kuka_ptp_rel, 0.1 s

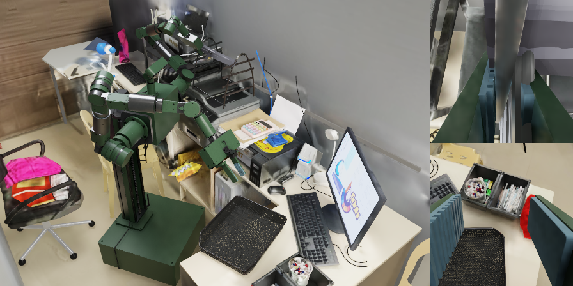R joints 68 73 -70 -78 131 51 41, 589 -463 487, 65 -19 -74, -27 -96 1, 43. L joints -151 70 77 -132 -144 104 -72, 52 516 520, 28 53 -80, 87 -50 -2, 10. Camera 872 -1473 1341, -28 78 -56, 94 34 0

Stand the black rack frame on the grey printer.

R: GRIP(44.2)
L: PTP_REL {A1 -0.03, A2 0.05, A3 0.16, A4 -0.36, A5 0.17, A6 -0.02, A7 -0.18}
L: GRIP(0.0)
